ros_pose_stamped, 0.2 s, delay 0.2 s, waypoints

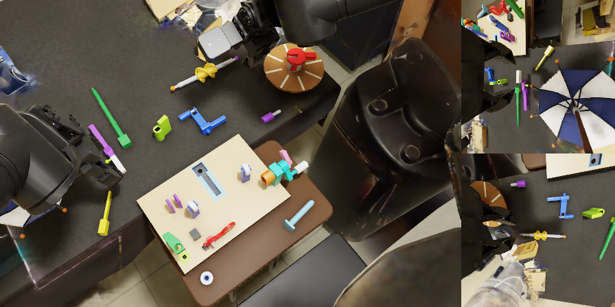R 589 -170 102, 39 -7 -92, 92 -2 39, 32. L 528 206 89, 13 -25 -96, 99 4 12, 63. Camera 134 182 787, 35 -24 -91, -58 -82 0
right_pose: {position: {x: 0.5888, y: -0.1702, z: 0.1016}, orientation: {x: 0.705, y: 0.680, z: 0.120, w: 0.164}}
right_gripper: {position: 0.0317}
left_pose: {position: {x: 0.5282, y: 0.2057, z: 0.0893}, orientation: {x: 0.692, y: 0.707, z: -0.047, w: 0.135}}
left_gripper: {position: 0.0626}

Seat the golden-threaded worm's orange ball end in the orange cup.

right_pose: {position: {x: 0.6270, y: -0.1406, z: 0.0585}, orientation: {x: 0.731, y: 0.652, z: 0.109, w: 0.168}}
right_gripper: {position: 0.0328}
left_pose: {position: {x: 0.5285, y: 0.2056, z: 0.0892}, orientation: {x: 0.691, y: 0.708, z: -0.045, w: 0.136}}
left_gripper: {position: 0.0638}
